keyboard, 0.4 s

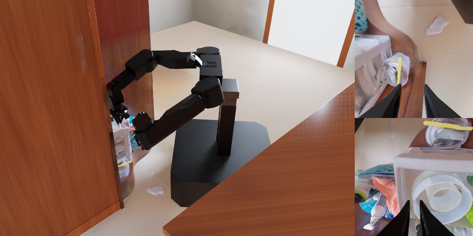R -343 1055 1499, 1 100 1, -74 1 -68, 14. L -200 1115 1348, -19 98 7, 65 18 -73, 33. Base. Camera 1344, 0 56 83, 100 0 0

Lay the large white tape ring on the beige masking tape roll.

R> d5 r25 s1 z3
